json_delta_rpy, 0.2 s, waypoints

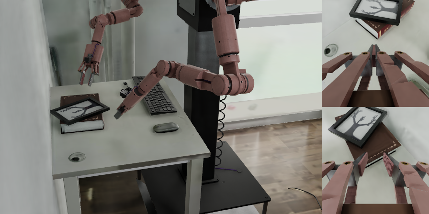R 532 -157 105, 36 54 -76, 83 -56 0, 37. L 439 206 103, 44 -48 -76, -73 -68 0, 0. Base. Head 0 52. Camera 643 1629 867, -23 -86 -45, -97 26 0

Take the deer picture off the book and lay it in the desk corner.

{"right": {"position": {"x": -0.3, "y": 0.2, "z": -0.2}, "rotation": {"roll": 0.0, "pitch": 0.1, "yaw": 0.0}, "grip": 0.47}, "left": {"position": {"x": 0.0, "y": -0.2, "z": 0.1}, "rotation": {"roll": 0.1, "pitch": 0.0, "yaw": 0.0}}, "base": {"forward": -1.9, "left": 9.9, "turn_left": 0.5}, "head": {"pan": 0.0, "tilt": -0.1}}
